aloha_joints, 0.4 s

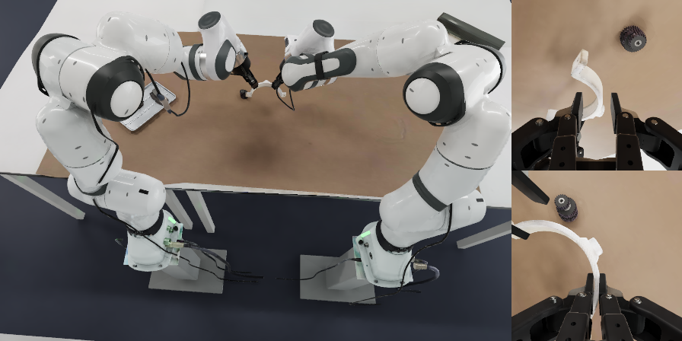R joints 8 18 26 -120 7 158 -31, 540 -1 93, 20 35 -91, 86 -51 -1, 7. L joints -14 4 -20 -131 -21 155 -136, 521 87 119, 22 -34 -92, 83 56 -1, 32. Camera -285 29 969, 45 2 -89, 6 -100 1
[-0.238, 0.072, -0.355, -2.281, -0.365, 2.707, -2.382, 0.36, 0.145, 0.313, 0.462, -2.092, 0.122, 2.763, -0.545, 0.08]

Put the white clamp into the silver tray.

[-0.245, 0.080, -0.352, -2.267, -0.334, 2.712, -2.419, 0.36, 0.184, 0.316, 0.424, -2.074, 0.062, 2.734, -0.483, 0.00]
